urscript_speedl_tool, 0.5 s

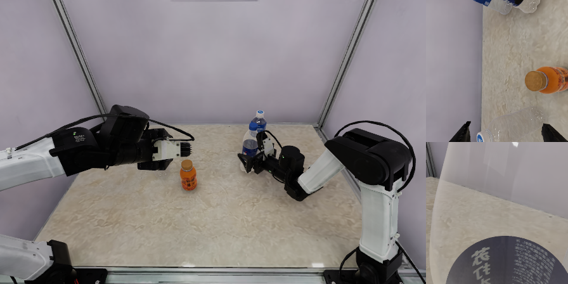R 137 545 590, -61 10 79, 79 0 61, 94. L -132 398 443, 43 57 70, 1 77 -64, 60. Camera 652, 0 65 76, 100 1 0

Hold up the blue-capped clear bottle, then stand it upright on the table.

speedl(in_tool([-0.002, 0.000, 0.000, 0.00, -0.01, 0.00]), a=5) # right
rq_move(0) # right
speedl(in_tool([0.000, 0.000, 0.000, 0.00, 0.00, 0.00]), a=5) # left
rq_move(95) # left
